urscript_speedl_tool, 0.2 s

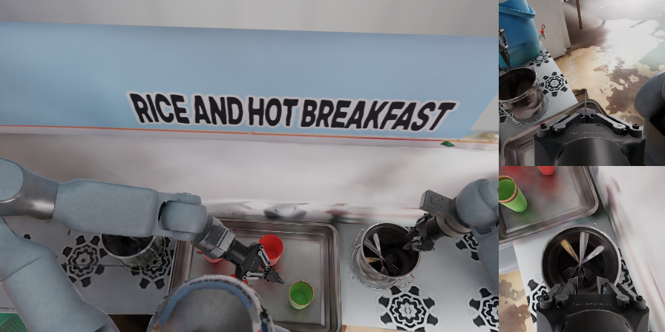R 396 1034 356, -19 98 8, 39 0 92, 30. L 61 975 240, 72 62 -31, -49 16 -85, 1. Camera 1232, -1 87 50, 100 1 0

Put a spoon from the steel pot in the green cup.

speedl(in_tool([0.000, 0.000, 0.000, 0.00, 0.00, 0.00]), a=5) # right
rq_move(182) # right
speedl(in_tool([0.081, -0.019, 0.227, -0.26, 0.42, 0.20]), a=5) # left
rq_move(255) # left
